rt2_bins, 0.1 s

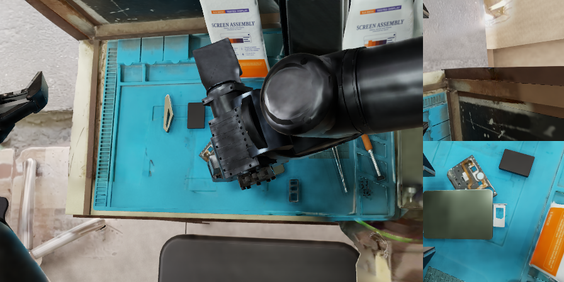R 243 -96 36, -2 5 -100, 33 -94 -6, 81. L 359 234 150, 81 -9 -57, -11 -99 -1, 107. Camera 145 -197 726, 18 23 -96, 3 -97 -23

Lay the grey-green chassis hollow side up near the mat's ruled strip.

0 128 128 128 128 128 128 58 128 128 128 128 128 128 0
